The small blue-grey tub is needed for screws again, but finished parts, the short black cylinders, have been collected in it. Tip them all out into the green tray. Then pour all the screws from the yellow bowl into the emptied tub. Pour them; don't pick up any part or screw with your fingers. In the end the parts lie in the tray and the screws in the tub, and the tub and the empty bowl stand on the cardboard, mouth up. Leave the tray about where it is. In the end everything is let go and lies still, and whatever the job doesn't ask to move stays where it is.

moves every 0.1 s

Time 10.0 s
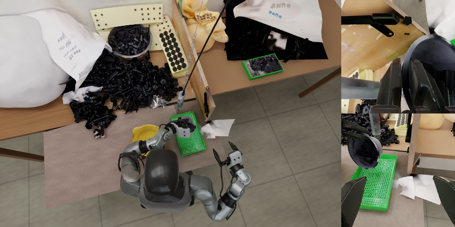C571 R563730292457528586590503543082e556731220 L528740327573543553506573432009e455732284

L533508493521508510492
L527508492522508509492
L519502487523508506492
L515495483524508504492
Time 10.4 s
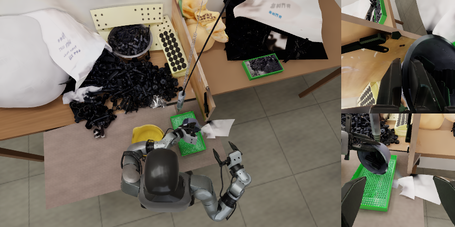C571 R563730292457528586590503543082e556731220 L535744324573541555493585448009e460732285

L509490480525508500492
L505489478525507498492
L504490485518505498492
L504489486517504497492
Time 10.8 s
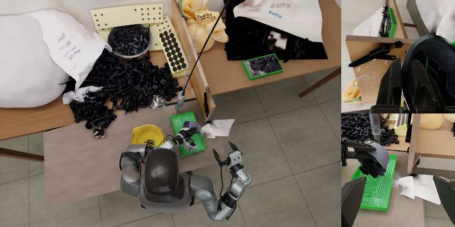C571 R563730292457528586590503543082e556731220 L536744318576528558487595472009e457734283

L504490487516503496492
L503491486517503496492
L503491491512502497492
L502491493511501497492
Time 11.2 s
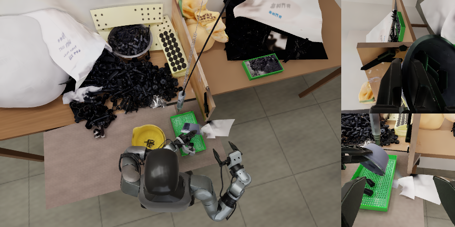C571 R563730292457528586590503543082e556731220 L536744314578518560488598485009e456735282

L503492493510501497492
L502493492511501497492
L502493492511501497492
L502493493511501498492
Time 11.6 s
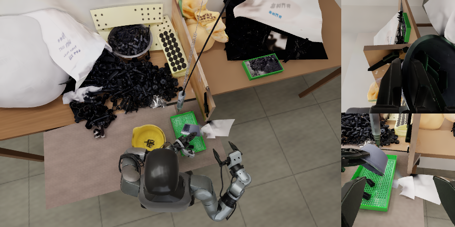C571 R563730292457528586590503543082e556731220 L536744312579513560489599493009e456736281

L502493493510501498492
L503493495508501498492
L503493497505500498492
L503493498504500498492
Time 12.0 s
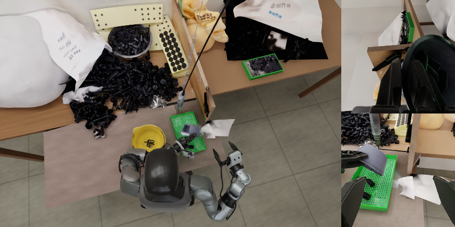C571 R563730292457528586590503543082e556731220 L536744310579509561489599499009e456737280

L503493498503501498492
L503493498503501498492
L504493498503501498492
L503494499503500498492
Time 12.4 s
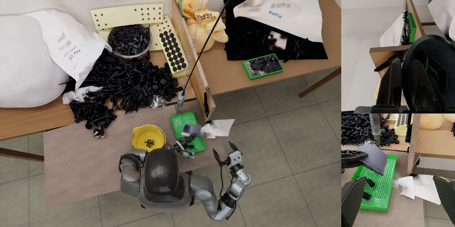C571 R563730292457528586590503543082e556731220 L537743310579507561491600501009e456737280

L502496500
L500498500
hold
hold
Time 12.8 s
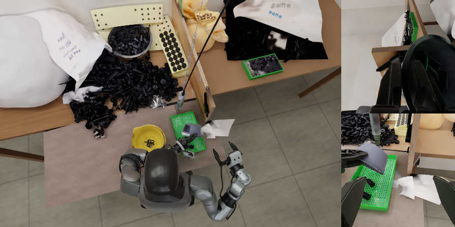C571 R563730292457528586590503543082e556731220 L537742310579506561491600502009e457737280

L501499497506501504492
L502500495513501508492
L502501493518501512492
L501504494519500513492
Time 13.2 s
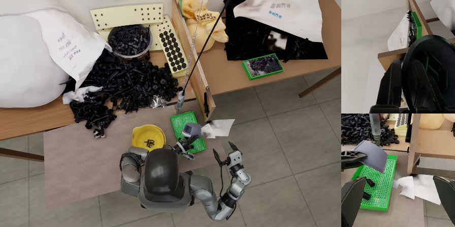C571 R563730292457528586590503543082e556731220 L538742308579504561482597518009e458736282

L499505495519500512492
L499506495519500512492
L499505497512500508492
L499504497513499508492
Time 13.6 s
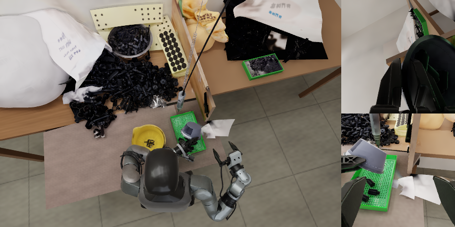C571 R563730292457528586590503543082e556731220 L538743306580502560470588536009e460734283

L499505498514499510492
L499504498512499508492
L498503500506499504492
L498502501
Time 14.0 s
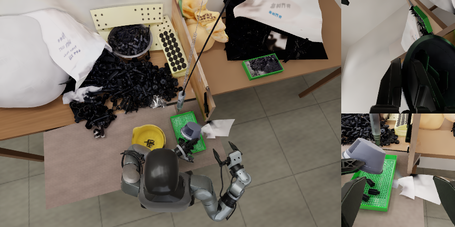C571 R563730292457528586590503543082e556731220 L538744305579501561464581546009e461733284

L499502502
L499502502
L499502502
L499501501
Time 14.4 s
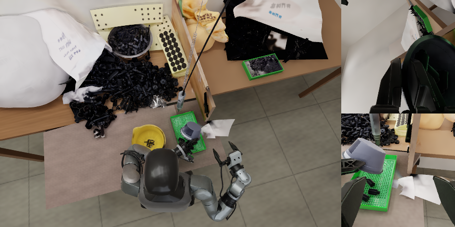C571 R563730292457528586590503543082e556731220 L538744306579501561463581546009e461733284

hold
hold
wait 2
L499498503493500497492
L498496506486500493492
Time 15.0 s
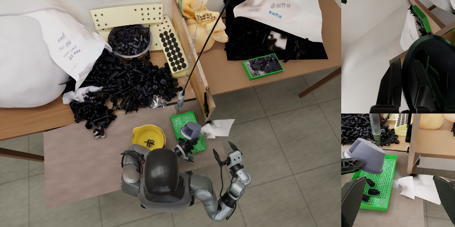C571 R563730292457528586590503543082e556731220 L537744306579502561464583542008e460734284

L499493508480500490492
L499493509479500489492
L499492510479500489492
L498493510479499489492
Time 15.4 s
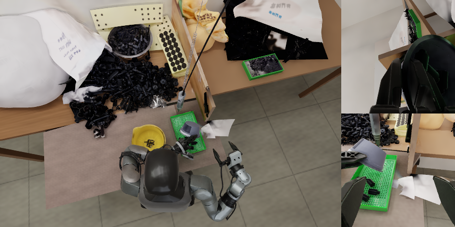C571 R563730292457528586590503543082e556731220 L536743310579508561475595521008e457734283

L498492510479499489492
L498493511479499489492
L498493512480499488492
L498493512480498488492
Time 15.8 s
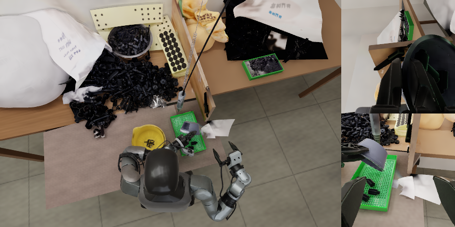C571 R563730292457528586590503543082e556731220 L535741314578512561487599496008e455735282

L498494513480498488492
L498494514480498489492
L497496515479498489492
L496498515479497489492
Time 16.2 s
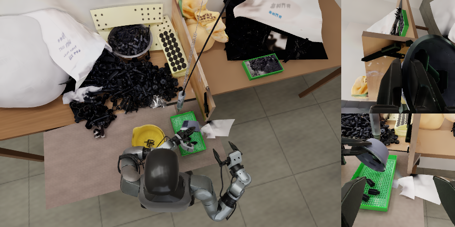C571 R563730292457528586590503543082e556731220 L534740318578517560501596473008e454736281

L495500514479497489492
L496500513480497489492
L496500512480497488492
L496500511480497488492
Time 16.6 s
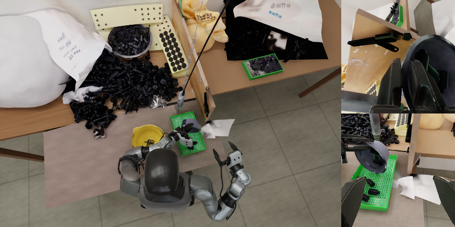C571 R563730292457528586590503543082e556731220 L532742323577521560514586451008e454737279

L496500511480496488492
L497500510481496489492
L498499506487498492492
L498498505488498492492
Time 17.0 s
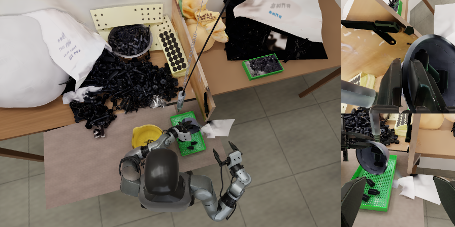C571 R563730292457528586590503543082e556731220 L530742327577524559526573437008e456739278

L498498504488498492492
L498498505487498491492
L497499505487497491492
L498499504487497491492
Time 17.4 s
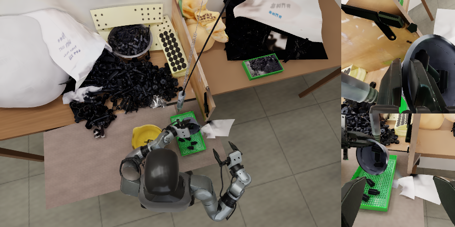C571 R563730292457528586590503543082e556731220 L529743329577526559535560428008e457740276

L498498503487498492492
L499498502492499494492
L500497500496500497492
L502497498
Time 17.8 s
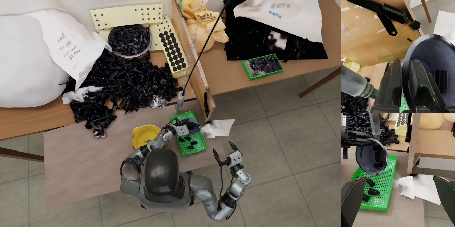C571 R563730292457528586590503543082e556731220 L527744330576528559540552424008e457741276

L503496497
L504494497500502497492
L504495497500502497492
L503495498
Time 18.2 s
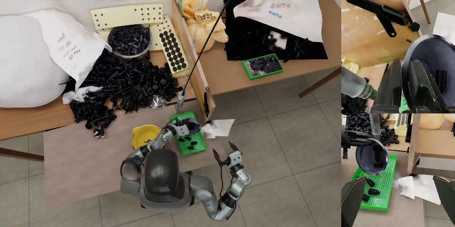C571 R563730292457528586590503543082e556731220 L528743329577527558540551424008e457741276

L502498499
hold
hold
hold
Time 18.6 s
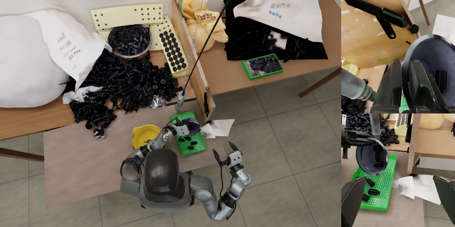C571 R563730292457528586590503543082e556731220 L528743329577526558540551424008e458741276

hold
L498496501496498494492
L496493502492496488492
L494491502489496483492
L494489502489496481492
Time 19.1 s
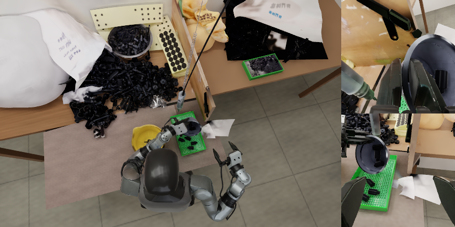C571 R563730292457528586590503543082e556731220 L527741330579520558549537421008e458743273

L495490502488497481492
L497491501488497481492
L497493501488498481492
L497496500487498481492
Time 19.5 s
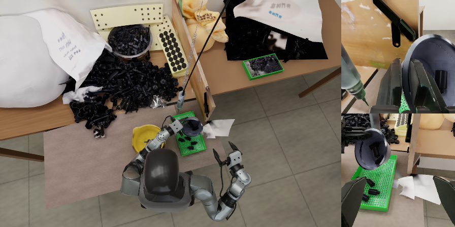C571 R563730292457528586590503543082e556731220 L526738330580510559558513420008e461745269

L498496499487499482492
L500497498487499482492
L500499498492500488492
L501501498496501494492
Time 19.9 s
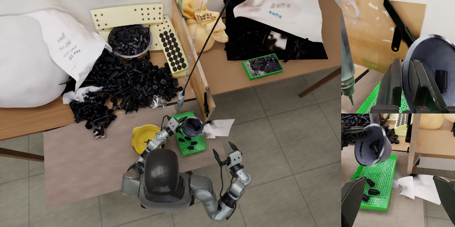C571 R562730292457528586590503543082e556731220 L525736331580502561560493421008e463747266

L501501497
L502502497
L502502497
L502502497
L502502497
L502502497
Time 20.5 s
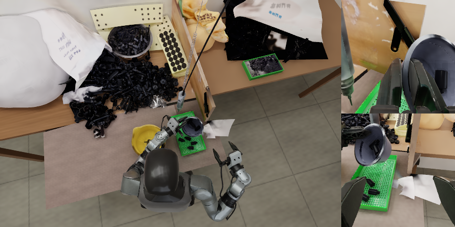C571 R562730292457528586590503543082e556731220 L525737330580501560560491420008e463747266

L502501498
hold
hold
hold
L501499500507500504492
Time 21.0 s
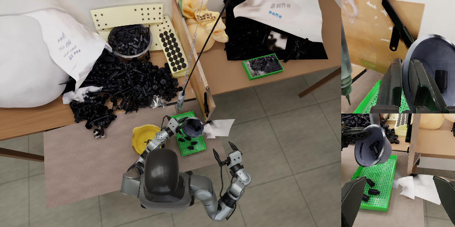C571 R562730292457528586590503543082e556731220 L525737330580501559559492420008e463747266

L501498500514500508492
L502497500519499512492
L503497499520499512492
L503497499520499512492
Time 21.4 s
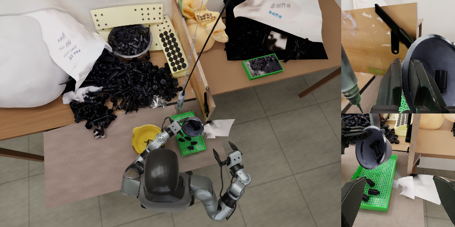C571 R562730292457528586590503543082e556731220 L526736329581500559558515420008e461746267

L503498498520499512492
L503498497520499512492
L503499497520499511492
L503499496520499511492
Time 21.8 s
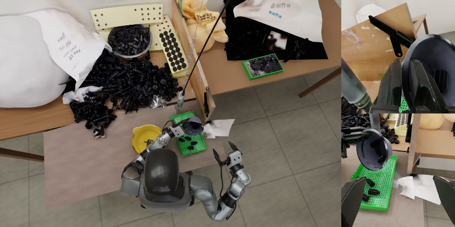C571 R562730292457528586590503543082e556731220 L528736328581498559555541427008e459746268

L503500495521498511492
L503499495521498511492
L503498494521498511492
L503496494521498511492
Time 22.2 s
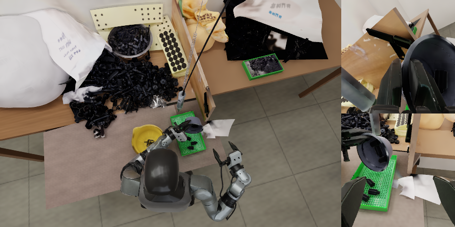C571 R562730292457528586590503543082e556731220 L529736325580495559548563440008e457745268

L503496493521497511492
L503494492521497511492
L503495492521497512492
L504495493520497512492
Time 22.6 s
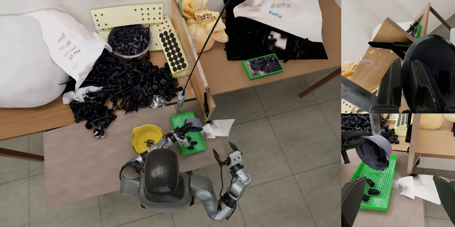C571 R562730292457528586590503543082e556731220 L531736322580493559538582457008e456745268

L504495492520497512492
L504497492520497513492
L504498491520496513492
L504498491520496513492
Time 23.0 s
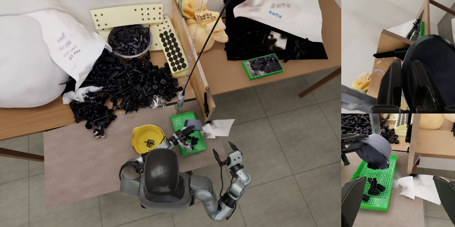C571 R562730292457528586590503543082e556731220 L533736318580493559527593474008e456744269

L503499491520496512492
L502498495514497508492
L501499496512497508492
L501499497512497508492
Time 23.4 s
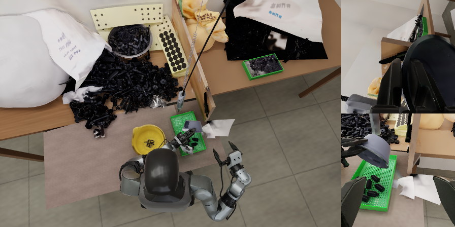C571 R562730292457528586590503543082e556731220 L535736315580493560515598491008e456745269

L502499496512497509492
L500498499508498506492
L500498499508498505492
L501498498509498506492
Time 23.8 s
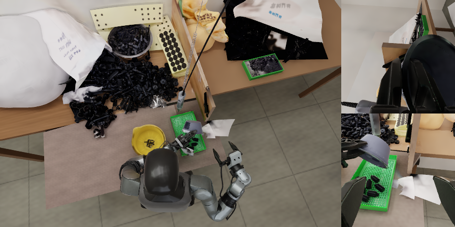C571 R562730292457528586590503543082e556731220 L536737313580495559505600502008e456744269

L501500498510497508492
L501499498509498507492
L500497500507498504492
L499496501504498501492
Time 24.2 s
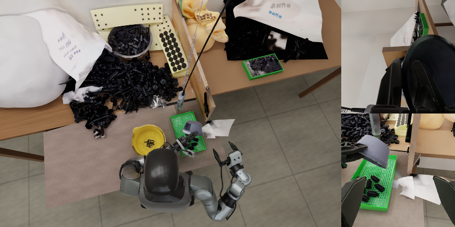C571 R562730292457528586590503543082e556731220 L537738311580496560497600509008e457744270

L498496503
L498496503
L498497503
L498497503
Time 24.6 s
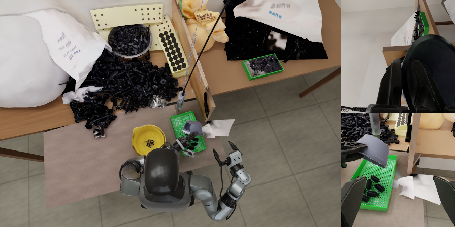C571 R562730292457528586590503543082e556731220 L537738311580496560497599510008e457744270

L498497503
L498498502
L499498502
hold
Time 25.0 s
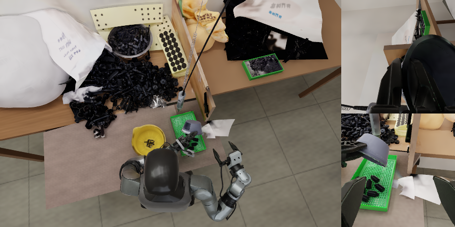C571 R562730292457528586590503543082e556731220 L536737312579496561497599511008e457744270

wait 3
L501496507492500501492
L503493515484500503492
L504493520478500503492
L503495521476499503492
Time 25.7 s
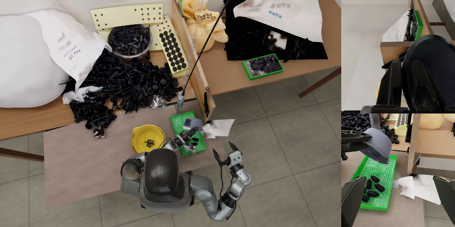C571 R562730292457528586590503543082e556731220 L537734316579505562495600498008e459743273

L502498521475497503492
L501498522475496503492
L494501521475495502492
L488503520476494501492
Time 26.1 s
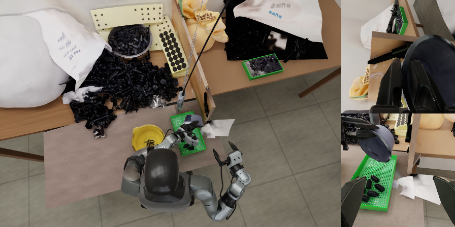C571 R562730292457528586590503543082e556731220 L537732324575526560494594466008e464739278

L479502515476493497492
L474500512477493494492
L466497507479494491492
L461496505480494490492
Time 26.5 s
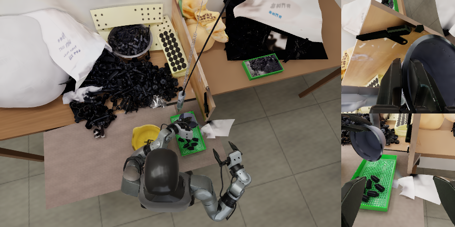C571 R562730292457528586590503543082e556731220 L527732328573536558505582443008e462739278

L474496502487497493492
L475493500489497492492
L469493499488497491492
L469493499489497491492
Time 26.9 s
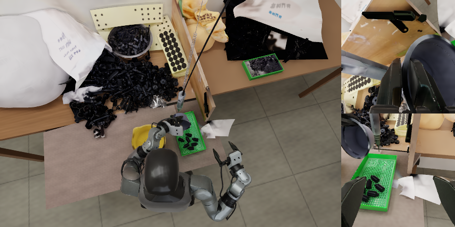C571 R562730292457528586590503543082e556731220 L518731329573537557515573433008e458741276

L468492498489497491492
L466492496489497491492
L462492496489496490492
L462492495489497490492
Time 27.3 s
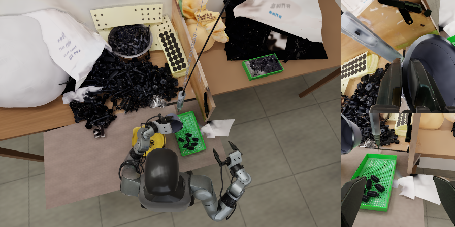C571 R562730292457528586590503543082e556731220 L503728328575535556529560425008e453742272

L461493494489497491492
L460494494489497492492
L473495495493498494492
L473498494493498495492
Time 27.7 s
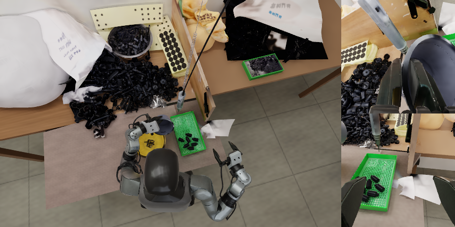C571 R562730292457528586590503543082e556731220 L492726326575534557537549421008e448742270

L468501493492497495492
L461502492490496494492
L473500494493498496492
L473501494493498497492
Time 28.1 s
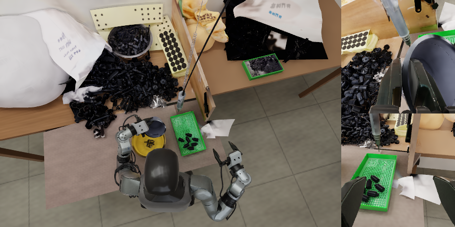C571 R562730292457528586590503543082e556731220 L479726324574535558545539419008e444742266

L468504492491497497492
L461505491489495496492e475492485
L472503494492497497492e477491488
L473503494491497497492
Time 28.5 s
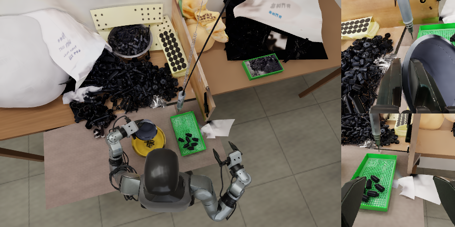C571 R562730292457528586590503543082e556731220 L468727322572538559550531419008e438740262

L470504493490496496492
L461506491488494497492
L472504493491496498492e481488486
L472504493490495498492e479485485
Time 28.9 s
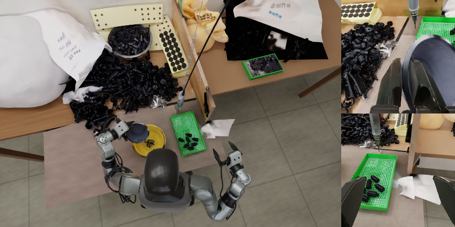C571 R562730292457528586590503543082e556731220 L456729319568543559557520420008e432737258

L469505492489494498492
L464506492488492497492
L462508492487490498492
L461509491486489498492e483480484
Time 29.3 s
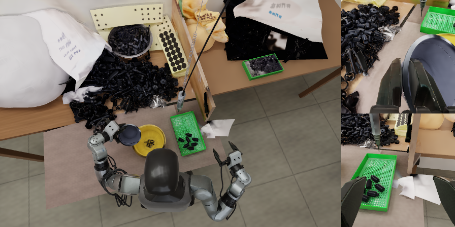C571 R562730292457528586590503543082e556731220 L444731316563551559565507425008e427732253

L467508492488491498492e484480485
L469510492488490496492
L468513493488488495492
L473511493490490497492
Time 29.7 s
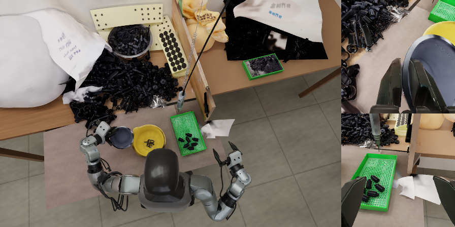C571 R562730292457528586590503543082e556731220 L433736313557557559575494434008e423727249

L473515493490489497492e493488489
L471520492489487496492e493488488
L477515493491490496492
L479516494492489494492
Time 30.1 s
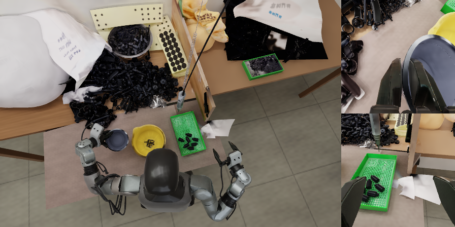C571 R562730292457528586590503543082e556731220 L425743311551562559583484446008e422725245

L476521492491486493492
L481518493493489495492
L482520493493487494492
L482523492493484493492
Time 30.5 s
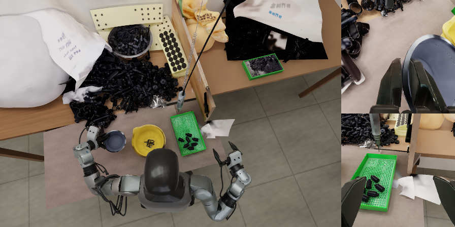C571 R562730292457528586590503543082e556731220 L419750309547563562588473461008e422727244

L483530491494483492492
L486528492496486494492
L489523495498490496492
L492518497499494498492
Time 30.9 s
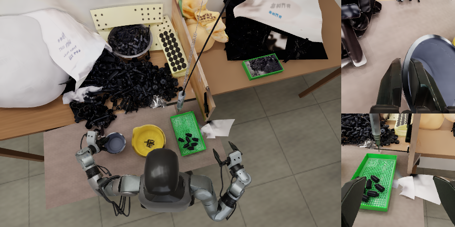C571 R562730292457528586590503543082e556731220 L415760306542562566590464476008e425731243

L494516498
L497514499
L498512499
L498509499
